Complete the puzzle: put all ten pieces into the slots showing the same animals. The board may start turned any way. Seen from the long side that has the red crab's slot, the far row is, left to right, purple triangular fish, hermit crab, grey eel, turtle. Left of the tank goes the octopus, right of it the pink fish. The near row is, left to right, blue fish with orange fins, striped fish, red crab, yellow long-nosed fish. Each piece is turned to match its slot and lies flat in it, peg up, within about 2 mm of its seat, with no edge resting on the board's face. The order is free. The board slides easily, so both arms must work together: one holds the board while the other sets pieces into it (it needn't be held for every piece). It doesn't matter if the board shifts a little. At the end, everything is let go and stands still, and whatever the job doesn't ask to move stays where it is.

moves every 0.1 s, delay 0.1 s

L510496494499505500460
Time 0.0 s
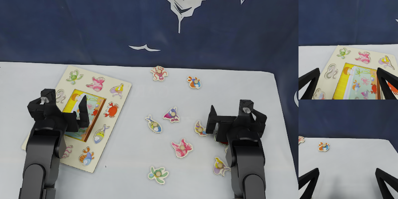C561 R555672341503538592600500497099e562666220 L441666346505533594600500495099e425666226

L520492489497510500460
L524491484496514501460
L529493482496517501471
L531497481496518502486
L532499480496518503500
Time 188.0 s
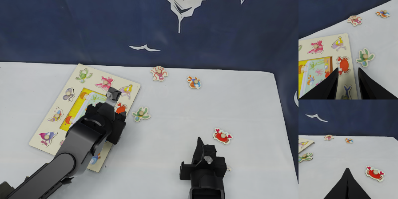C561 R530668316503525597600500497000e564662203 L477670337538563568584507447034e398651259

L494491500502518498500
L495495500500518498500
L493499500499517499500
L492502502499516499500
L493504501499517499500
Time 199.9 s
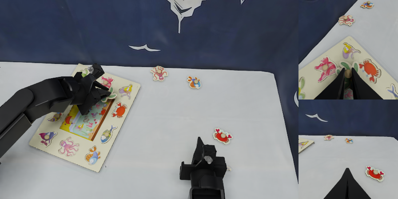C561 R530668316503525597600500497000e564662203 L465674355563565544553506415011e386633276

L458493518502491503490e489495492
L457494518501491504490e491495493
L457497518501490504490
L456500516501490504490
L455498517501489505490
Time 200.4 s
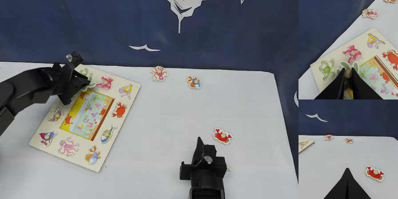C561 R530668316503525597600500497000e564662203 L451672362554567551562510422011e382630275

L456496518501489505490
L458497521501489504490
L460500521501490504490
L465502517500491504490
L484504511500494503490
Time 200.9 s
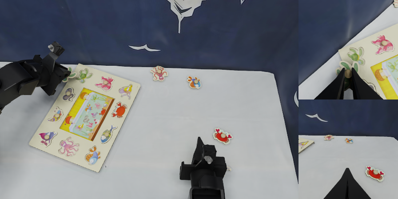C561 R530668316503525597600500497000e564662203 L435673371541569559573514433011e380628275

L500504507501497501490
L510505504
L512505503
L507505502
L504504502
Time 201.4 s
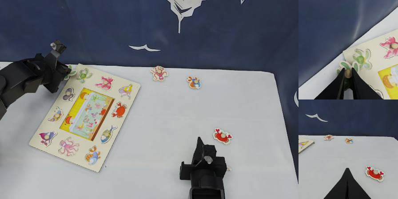C561 R530668316503525597600500497000e564662203 L436676374538569561575515436011e383630277

L504504501
L505504501
L505505500
L506505501
L504504500
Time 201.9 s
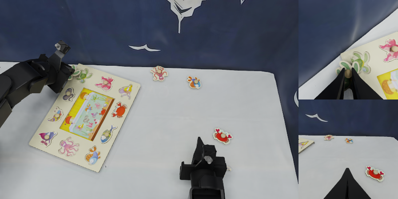C561 R530668316503525597600500497000e564662203 L438677375538569561576515436011e384631277

L501503500
hold
hold
hold
hold
hold
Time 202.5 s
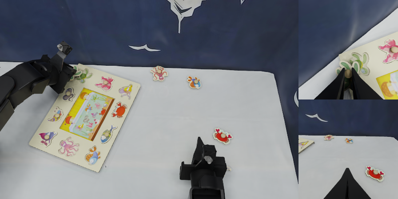C561 R530668316503525597600500497000e564662203 L439678375538569561575515436011e385631278

hold
L504503500
L507504500
L510505499
L510505498
L508505498
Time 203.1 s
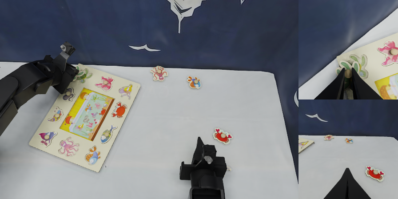C561 R530668316503525597600500497000e564662203 L441678375537569562576516436011e386632278

L508505498500501500490
L509506498
L506505498
L503504498
L500503498
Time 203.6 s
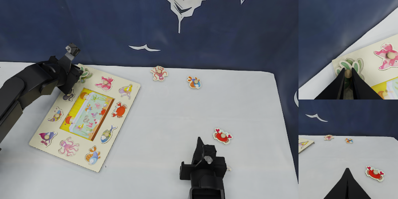C561 R530668316503525597600500497000e564662203 L444679375538569562575516436011e388633279

L500503498
L500502498
L500502498
L501502499
L500502499
L501502499
L500501499
L501501499
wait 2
L503501501
L505502502
L506502503
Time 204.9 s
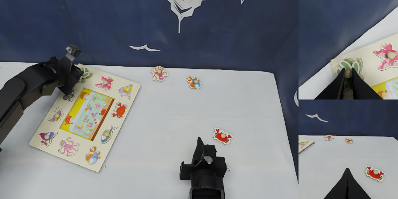C561 R530668316503525597600500497000e564662203 L444680375538569562575516436011e388633279

L505501503
L503500503
L502499504
L502498504
L503499503
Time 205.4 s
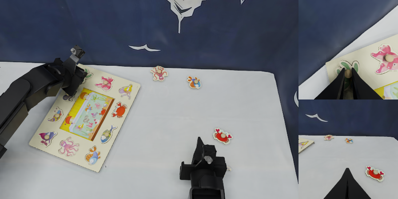C561 R530668316503525597600500497000e564662203 L447682375538569561575516436011e390634280

L502499502
L501498502
L501498502
L501498502
L501498502
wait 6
L500499501500500500515
L500499501500500500515
L499499501500500500512
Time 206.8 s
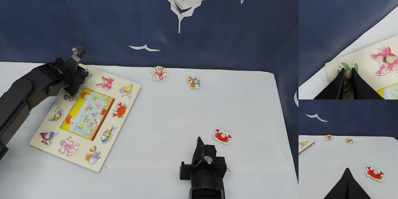C561 R530668316503525597600500497000e564662203 L447682376538569561575516436018e391634280

L499498501
L499498501
L499498501
L498498501
L496492498
L494486495
L486477484
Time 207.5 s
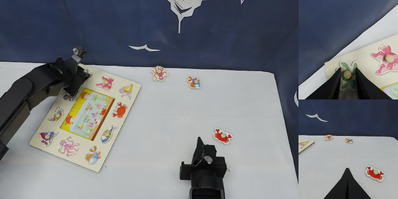C561 R530668316503525597600500497000e564662203 L447682375537570560575516435025e390634280

L478473473
L481483479
L494495490
L505499497
L505499497
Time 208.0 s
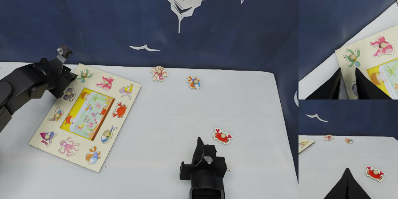C561 R530668316503525597600500497000e564662203 L440674369536570561575517436025e382631274

L505499497
L505499497
L504500497
L502501498
hold
hold
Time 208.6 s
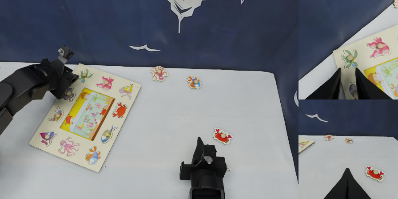C561 R530668316503525597600500497000e564662202 L441674369538570561575516435025e383632274

hold
R506491498500502500500 L511495494499502499510
R511482495500504500500 L521491489499504499510
R519475491501507500500 L532489486500507499505
R524478488501510500500 L536493484499509499500
R524482488501510501500 L534496484499509499500
R524484487501510501500 L534499483498508500500
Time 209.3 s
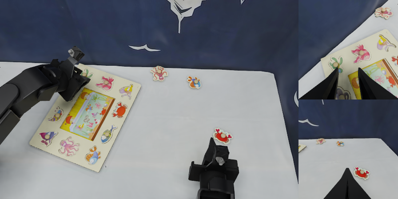C561 R538661313513526596599499487000e563661199 L452669364544570557570514430034e384633274

R527484486501511500500 L536501481498509500500
R528485484500511501500 L540501480498510499500
R517489490501507501500 L524502486498506500500
R517489491501507500500 L524502487499506500500
R521490489500509500500 L528503484498507501500
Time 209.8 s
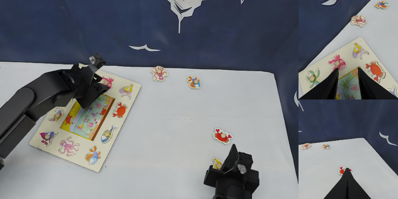C561 R549655307529526592596499470000e561659193 L466668356551570550561511422034e389636276

R526487486501511501500 L538502480498509500500
R516491491501507500500 L527500486499506500500
R512493493501505500500 L523501488499506501500
R514494492500505500500 L527502486499507501500
R518493490500507500500 L537501482499508500500e519511506
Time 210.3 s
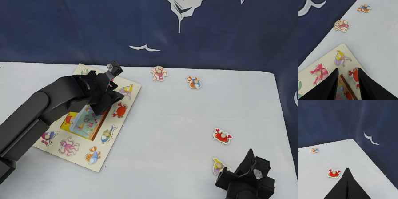C561 R557652303539525589592500460000e559658191 L478669350555571543554509416034e393639277

R512494493501505500500 L527499488500506500500e515508504
R504497496 L524500489500505500500
R501499497 L524504487498506502500
R501499498 L535503482498509502500
R501499498 L526500488500506501500
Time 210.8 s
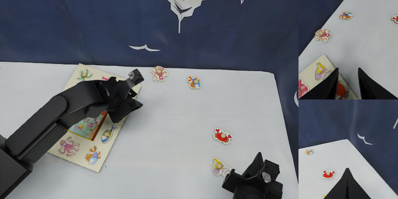C561 R560651301543525587590500456000e558658189 L492669343560572535545505411034e400642280

R501499498 L522499491501505501500
R501499498 L525500490500506502500
L536500485499509501500
L525499492501506501500
L519502495500505502500
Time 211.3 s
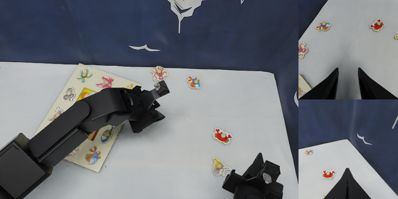C561 R560651300543525587590500455000e558658189 L507668335565572526535503406034e409645283

L522505492499506503500
L534503489499508502500
L523502493500505501500
L520505495500505502500e517502506
L522508493499506503500
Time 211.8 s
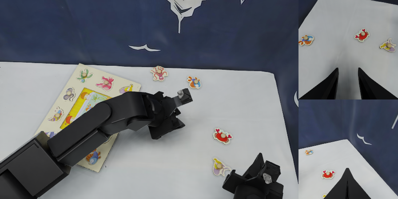C561 R560651300543525587589500455000e558658189 L519668329567572519526501403034e418647286

L534506490499507502500
L522505493500505502500
L517509498501503503500
L517513500501503504500
L524513497500504503500
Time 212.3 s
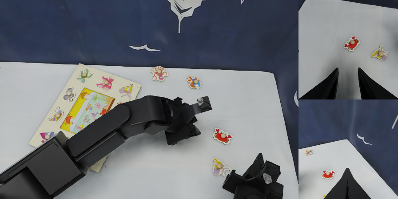C561 R560651300543525587589500455000e558658189 L532670324568573511518498402034e428648287

L521509498501503503500
L511512503501501503500
L507513505501500503500
L505513506501500504500
L505510505501501503500
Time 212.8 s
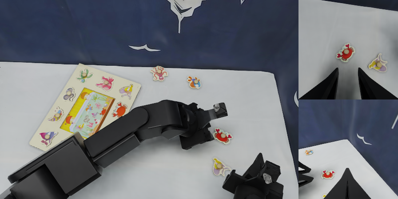C561 R560651300543525587589500455000e558658189 L540674322568573509515498401034e435648289

L503508505502501502500
L501509506502500503500
L502510504501500503500
L505509504501501503500
L504508504502501503500
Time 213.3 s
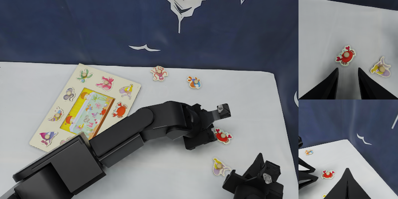C561 R560651300543525587589500455000e558658189 L542676322568572508515497401034e437648289

L501506505502500503500
L498505504502500503500
L498504504
L498504503502501502500
L498504503
L497504503
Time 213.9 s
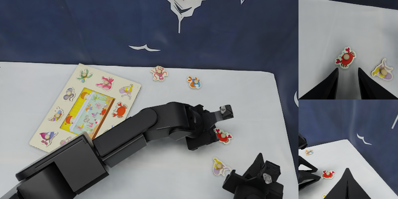C561 R560651300543525587589500455000e558658189 L543677323568573509515499401034e438648289

L498502503
L498502501
L498501501
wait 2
L505504502
L509506503
L512506502
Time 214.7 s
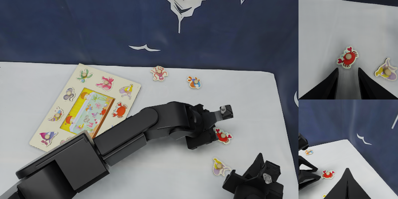C561 R560651300543525586589500455000e558658189 L543678324567574510515500401034e439647290

L514502500
L511501500
L508502500
L509502500
L511502499e508494507
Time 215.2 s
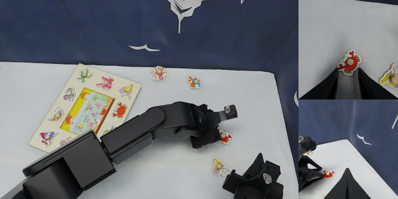C561 R560651300543525586589500455000e558658189 L546681325567574510515500401034e442646291

L512501499e508493508
L508500498
L506499498
L505498496
L505497496
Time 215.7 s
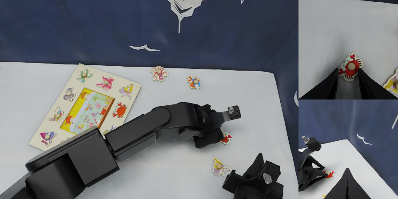C561 R560651300543525586589500455000e558658189 L548682326566574511515501401034e444645293

L505497496
L505497496
L505498497
L503499498
hold
hold
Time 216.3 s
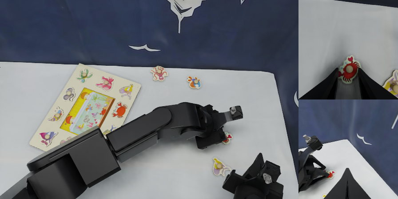C561 R560651300543525586589500455000e558658189 L550681325567574510515500401034e445645293

hold
L502502499
L505503499
L507504499
L505505500
L503507501
L500507501
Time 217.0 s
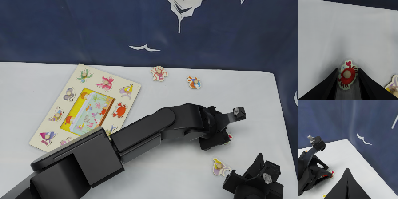C561 R560651300543525586589500455000e558658189 L552682325568573509515499401034e446644293

L499506501e500495505
L499503501e499495505
L497502502
L496500506501499501466
L496501505500499501466
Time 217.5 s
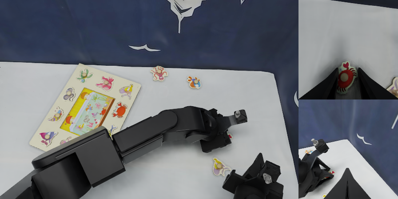C561 R560651300543525586589500455000e558658189 L553684324568573509514499401026e447644294

L496501505500500501481
L496501505501499501488
L496501505501499501488
L497501501500500501488
L497500502
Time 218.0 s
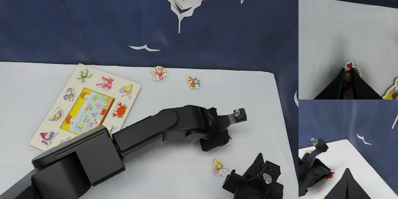C561 R560651300543525586589500455000e558658189 L553684324567573509515499401012e447643294

L498500502
L498500502
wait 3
L499493500
L499485500
L493479503500495498490
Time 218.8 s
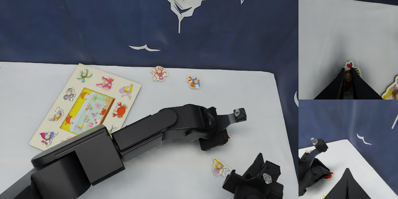C561 R560651300543525586589500455000e558658189 L551683325564576509515499401012e446644294

L490473508500489496490
L487476506498485495490
L488486500497484495490
L487492498498484496490
L485491502498483496490e492513484
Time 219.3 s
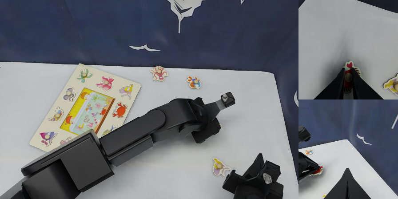C561 R560651300543525586589500455000e558658189 L542677331560576526542497409012e440647290

L484490504498483495490e493511485
L483491504499484496490
L483493503499483496490
L483493503498483496490
L482493504498483495490
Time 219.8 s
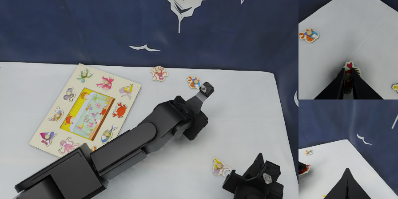C561 R560651300543525586589500455000e558658189 L532675336552575541567494426012e437652283

L481493506499483495490
L480495505499483496490
L480495505499482496490
L482494505500482495490
L484494505500483494490
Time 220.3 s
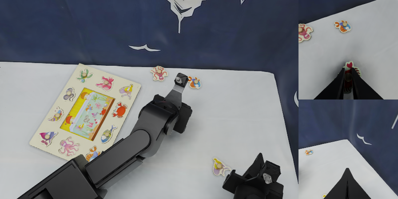C561 R560651300543525586589500455000e558658189 L518674342538574556588490453012e437656277

L486494504499483494490
L486493505500482495490
L486494505500483494490
L486497504500483494490e510503495
L484498505500482495490e509502497
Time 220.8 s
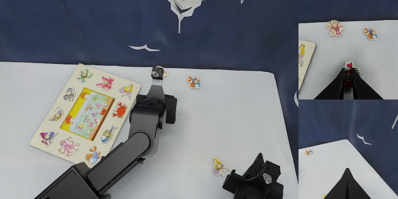C561 R560651300543525586589500455000e558658189 L506673347521572566598485485012e439659272

L485497506501483497490
L485498506501482496490
L485502505500482495490
L480508503499484496490
L478511501499486497490e501502497
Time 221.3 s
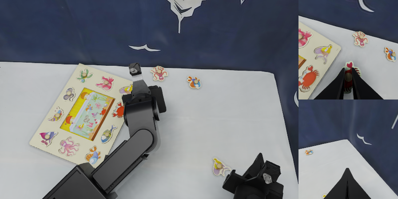C561 R560651300543525586589500455000e558658189 L494671352503570571596479517012e442660271

L485509499499491498490e497500500
L490509496
L489509494
L491509493
L494509491
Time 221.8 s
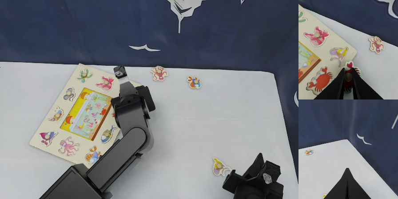C561 R560651300543525586589500455000e558658189 L486675352496570571594479527012e440660270

L495506493
L494504495e491501497
L496503495e492500499
L496501496
L502501495
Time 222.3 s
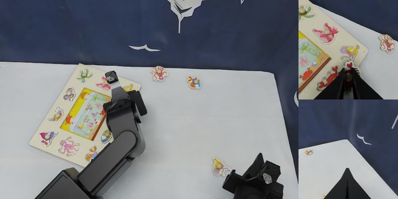C561 R560651300543525586589500455000e558658189 L480678351495571570593479529012e435661268

L503503494
L501504493
L502503494
L504501496
L505501496
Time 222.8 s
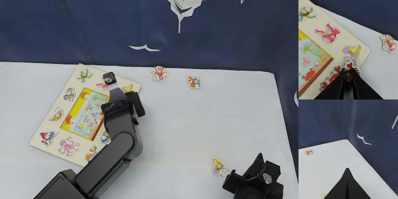C561 R560651300543525586589500455000e558658189 L479678350495570571594479528012e434661267

L505501496
L504500497
L504500498
L503500499
L503500499
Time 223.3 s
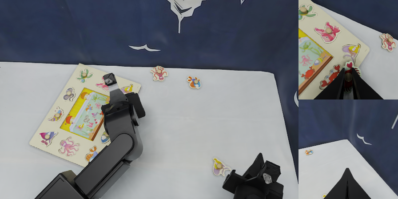C561 R560651300543525586589500455000e558658189 L480679349496571571593478528012e434661266

L502500499
L502499500
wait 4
L498501499
L495502497
L493504496500501500490
L491505496
